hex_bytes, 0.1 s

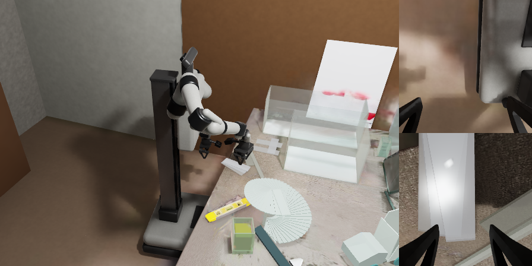R 230 1204 1502, 0 100 -1, 57 1 82, 54. L 43 1527 1983, 1 100 0, -20 0 -98, 89. Base. Camera 1249, 0 56 83, 100 0 0

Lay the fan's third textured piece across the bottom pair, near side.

8057CE8038087FE7DA606800800800800800800012800800800
